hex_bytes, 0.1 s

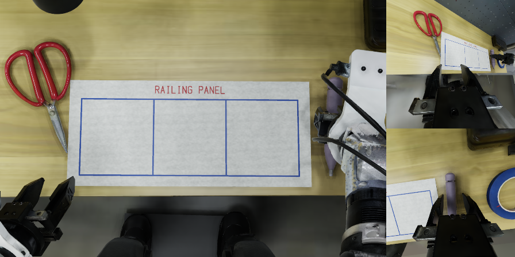R 213 836 141, 4 89 44, 100 0 -9, 43. L -163 768 43, 31 65 69, 90 -44 1, 43. Camera 849, 1 99 15, 100 -1 0

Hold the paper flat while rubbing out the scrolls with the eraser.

7FE8047BA80080080077F800800800800800800783
